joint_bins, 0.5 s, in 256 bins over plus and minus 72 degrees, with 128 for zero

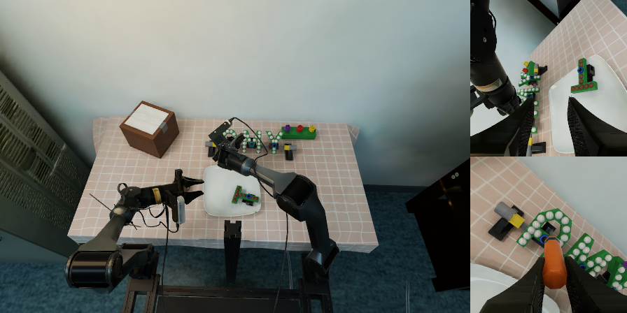R joints 50 117 -92 -51 47 39, 424 17 158, 73 0 -68, 44 -76 48, 19. L joints 3 63 -22 92 -64 -4, 205 109 208, 38 -87 -32, -64 0 -77, 34. Camera -190 -1 1019, 54 -1 -84, 1 -100 2

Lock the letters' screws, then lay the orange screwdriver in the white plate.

128 128 128 129 128 128 0 128 128 128 128 128 128 89
